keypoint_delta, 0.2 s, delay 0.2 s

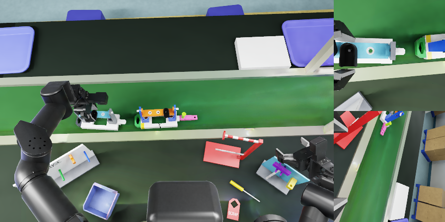R 452 1000 274, -33 57 75, 92 1 39, 107. L -361 1119 449, 16 99 -6, -5 -5 -100, 53. Camera 1252, -2 92 38, 100 2 0

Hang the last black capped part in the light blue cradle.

L501474500499500505499500496
